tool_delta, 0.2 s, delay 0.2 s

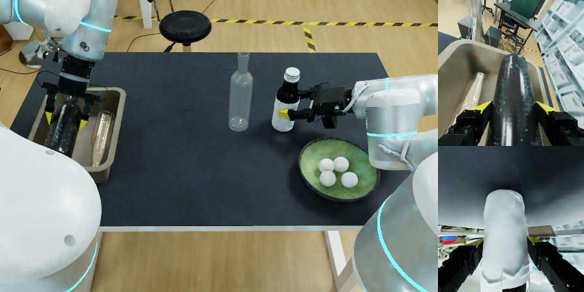R 190 713 778, -86 41 30, -34 -1 -94, 64. L -393 683 663, -30 79 -54, -92 -39 -6, 69. Camera 789, 1 75 66, 100 -1 0

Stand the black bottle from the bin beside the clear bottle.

R503500499500501500459 L527446404481460482459
